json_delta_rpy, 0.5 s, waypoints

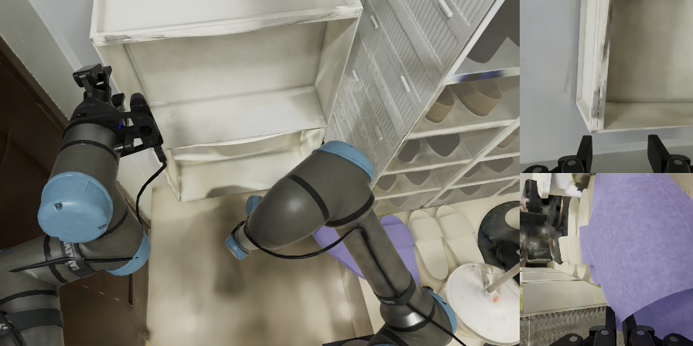R 466 -322 109, -15 -88 -45, -2 46 -89, 10. L 550 192 802, 95 0 -31, -31 -9 -95, 51. Camera 80 -1 1262, 47 -8 -88, -17 -99 0

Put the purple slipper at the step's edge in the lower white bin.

{"right": {"position": {"x": 148.1, "y": 163.0, "z": -20.4}, "rotation": {"roll": 4.4, "pitch": -1.3, "yaw": 28.3}, "grip": 0.00}, "left": {"position": {"x": 0.0, "y": -0.1, "z": -0.1}, "rotation": {"roll": -0.1, "pitch": 0.1, "yaw": 0.0}, "grip": 0.57}}
